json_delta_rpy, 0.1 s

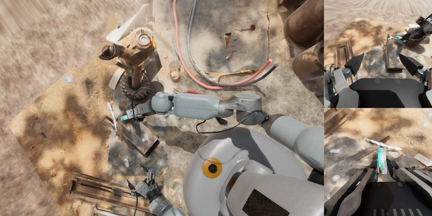R 600 21 126, 44 50 -75, 75 -66 1, 23. L 414 218 254, 80 -11 -59, -14 -99 -1, 92. Camera 419 -48 1307, 4 -6 -100, -84 -54 0

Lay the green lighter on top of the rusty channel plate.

{"right": {"position": {"x": 2.2, "y": 2.2, "z": -5.2}, "rotation": {"roll": -0.1, "pitch": -0.1, "yaw": 0.1}, "grip": 0.00}}
